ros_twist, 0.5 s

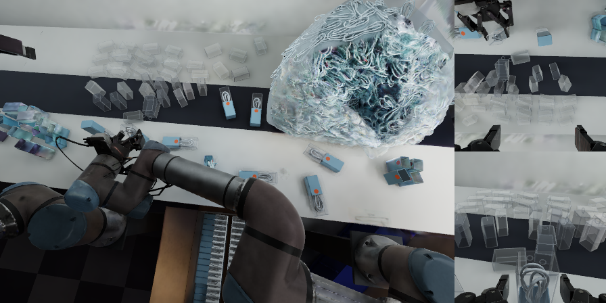R 326 415 103, 81 12 -58, 15 -99 1, 63. L 379 535 420, 48 0 -88, 0 100 0, 87. Camera 84 -8 754, 30 9 -95, 12 -99 -6

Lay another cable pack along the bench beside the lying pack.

right_twist: {linear: {x: 0.000, y: -0.001, z: 0.003}, angular: {x: 0.00, y: 0.00, z: 0.00}}
right_gripper: {position: 0.028}
left_twist: {linear: {x: 0.000, y: 0.000, z: 0.000}, angular: {x: 0.00, y: 0.00, z: 0.00}}
left_gripper: {position: 0.088}
